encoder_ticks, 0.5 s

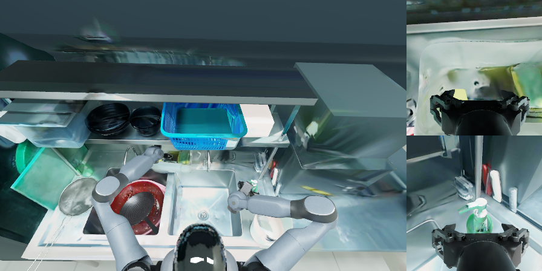R joints -125 -38 76 126 136 33 84, 481 -331 440, 57 -49 -66, -64 -76 0, 102. L joints 139 54 -88 -65 -129 35 -22, 745 275 389, 53 -3 -85, -8 -100 -2, 103. Camera -42 4 1516, 67 -1 -74, 1 -100 3
627,1611,2915,3477,3595,2421,3002,102,3625,2659,1050,1305,585,2451,1794,103

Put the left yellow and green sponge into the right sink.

844,1656,2923,3572,3779,2277,2997,103,3620,2818,1331,1539,446,2521,2033,103
